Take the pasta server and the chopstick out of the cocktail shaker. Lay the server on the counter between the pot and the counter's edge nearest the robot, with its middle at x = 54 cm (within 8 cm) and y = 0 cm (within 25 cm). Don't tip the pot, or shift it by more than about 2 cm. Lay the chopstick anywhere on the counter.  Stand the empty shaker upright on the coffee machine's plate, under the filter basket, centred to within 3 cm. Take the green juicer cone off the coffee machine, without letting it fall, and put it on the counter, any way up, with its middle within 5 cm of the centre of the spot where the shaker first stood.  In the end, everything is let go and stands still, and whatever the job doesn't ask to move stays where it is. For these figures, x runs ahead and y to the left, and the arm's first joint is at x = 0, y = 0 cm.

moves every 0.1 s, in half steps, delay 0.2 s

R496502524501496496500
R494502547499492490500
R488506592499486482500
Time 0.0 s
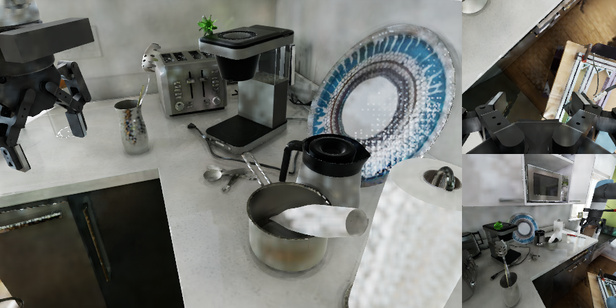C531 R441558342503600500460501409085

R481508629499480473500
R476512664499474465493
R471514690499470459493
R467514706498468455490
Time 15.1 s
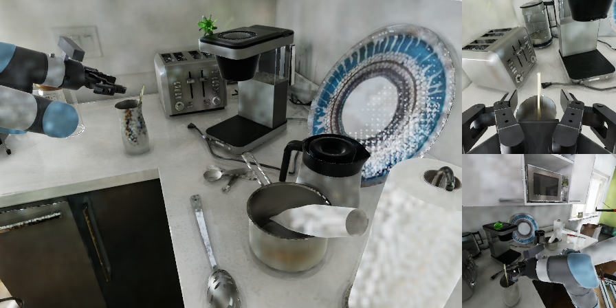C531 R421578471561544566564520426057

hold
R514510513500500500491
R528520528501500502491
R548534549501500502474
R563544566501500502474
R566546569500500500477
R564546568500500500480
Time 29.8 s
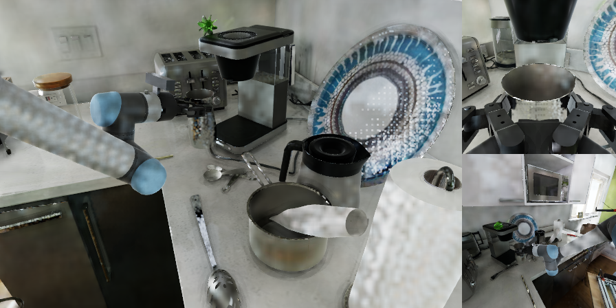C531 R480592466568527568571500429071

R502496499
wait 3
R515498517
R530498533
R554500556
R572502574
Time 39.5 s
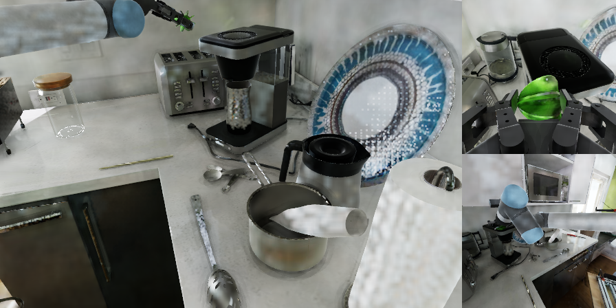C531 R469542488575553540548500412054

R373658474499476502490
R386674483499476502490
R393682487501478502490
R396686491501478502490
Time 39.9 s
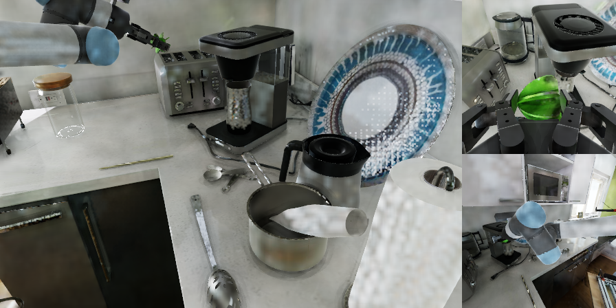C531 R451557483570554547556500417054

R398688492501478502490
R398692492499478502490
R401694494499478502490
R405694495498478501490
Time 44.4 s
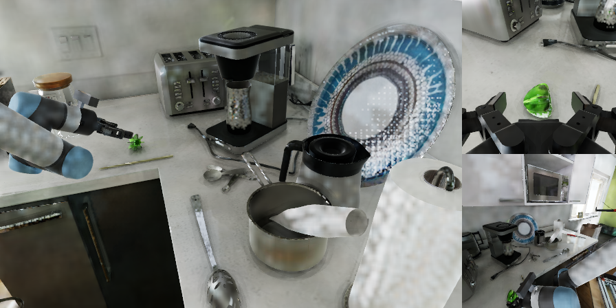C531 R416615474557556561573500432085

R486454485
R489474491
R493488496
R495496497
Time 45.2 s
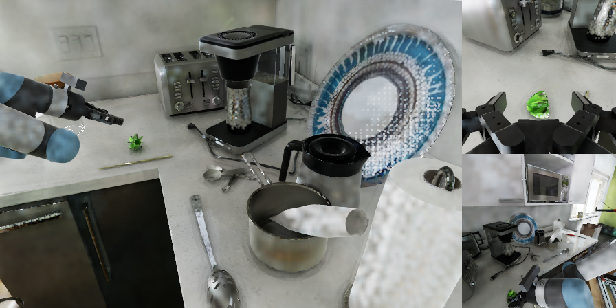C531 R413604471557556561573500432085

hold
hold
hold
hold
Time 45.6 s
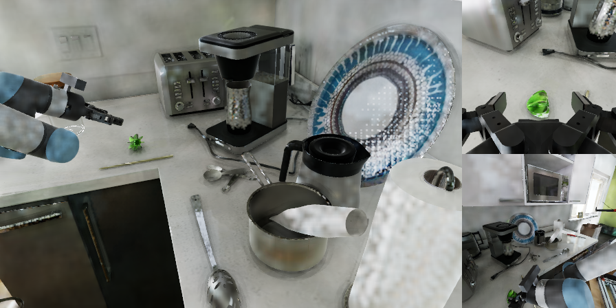C531 R412604471557556561573500432085

hold
hold
hold
hold
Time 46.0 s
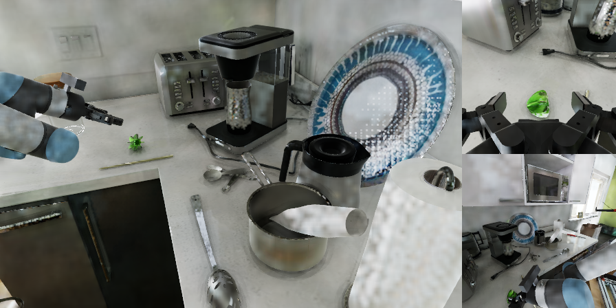C531 R412604471557556560573500432085

hold
hold
hold
hold
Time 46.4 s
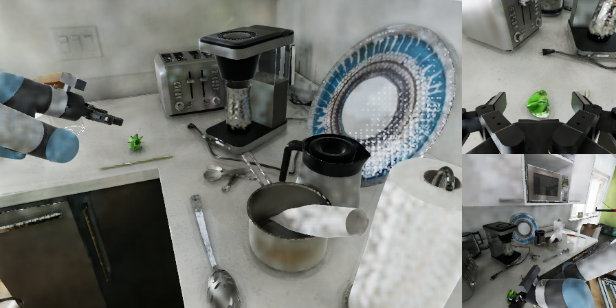C531 R412604471557556560573500432085

done
